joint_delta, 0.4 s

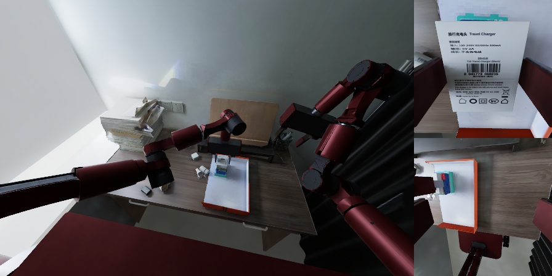R joints 166 -100 -72 -75 -9 142 -3, 573 -238 310, 11 25 -96, -1 -97 -26, 92. L joints -143 -116 145 -47 -30 97 -58, 591 16 98, 1 0 -100, 0 -100 0, 66. Torso joints 547. Base. Head 10 42. Camera 94 11 704, 73 13 -67, 18 -98 0

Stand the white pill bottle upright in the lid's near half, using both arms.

L501499499498500501502505 E500500
